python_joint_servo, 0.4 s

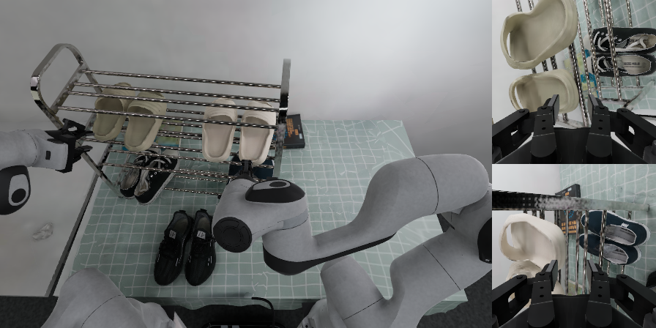R joints 114 -58 -38 -150 -80 85 149, 333 -41 402, 76 -9 -65, -64 8 -76, 36. L joints -42 -71 57 -147 49 135 53, 455 434 423, 67 -22 -71, -65 28 -70, 36. Camera -84 -36 1091, 55 0 -83, -2 -100 -1
right.servo_j([1.991, -1.021, -0.663, -2.622, -1.400, 1.478, 2.599])
right.gripper.move(0.036)
left.servo_j([-0.736, -1.231, 0.989, -2.570, 0.855, 2.348, 0.922])
left.gripper.move(0.036)

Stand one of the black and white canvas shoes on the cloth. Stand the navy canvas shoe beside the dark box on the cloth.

right.servo_j([1.995, -1.072, -0.656, -2.667, -1.346, 1.494, 2.751])
left.servo_j([-0.653, -1.301, 0.896, -2.611, 0.800, 2.156, 1.001])
